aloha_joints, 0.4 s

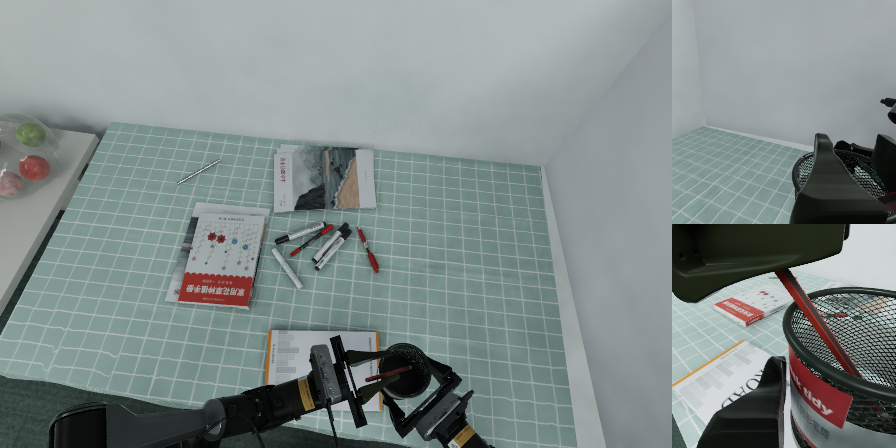R joints 52 37 -5 19 -19 -17, 179 -120 182, 70 68 -22, 70 -72 0, 89. L joints -65 83 -35 1 -49 2, 174 -84 263, 39 -91 11, -92 -40 0, 33. Camera 59 8 962, 47 3 -88, 11 -99 2
[-1.138, 1.456, -0.614, 0.021, -0.849, 0.039, 0.33, 0.900, 0.642, -0.080, 0.337, -0.333, -0.302, 0.89]

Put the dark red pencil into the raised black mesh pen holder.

[-1.133, 1.158, -0.446, 0.014, -0.847, 0.045, 0.75, 0.900, 0.642, -0.080, 0.337, -0.333, -0.302, 0.72]
